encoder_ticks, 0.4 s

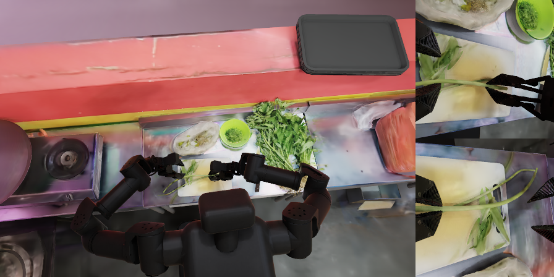R joints -40 -41 74 -114 -30 48 18, 331 13 61, 9 57 -81, 99 -16 0, 7. L joints -28 64 -50 -117 18 32 -49, 363 154 123, 3 -57 -82, -100 -6 0, 41. Camera 23 41 1424, 36 -2 -93, -10 -99 -1
1596,1582,2885,754,1707,2589,2256,7,1725,2774,1477,722,2254,2412,1488,41

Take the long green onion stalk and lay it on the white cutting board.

1567,1593,2883,778,1707,2581,2289,3,1725,2774,1477,722,2254,2412,1488,40
